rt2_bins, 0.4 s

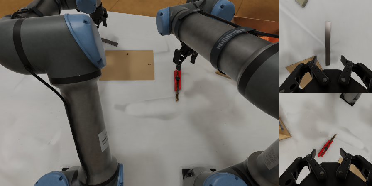R 502 -215 125, -38 -5 -93, -54 82 18, 88. L 775 221 75, -1 0 -100, 93 -37 -1, 87. Camera 73 -1 745, 42 0 -91, 1 -100 0

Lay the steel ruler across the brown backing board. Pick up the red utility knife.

0 127 132 98 102 140 80 0 128 128 128 128 128 128 1
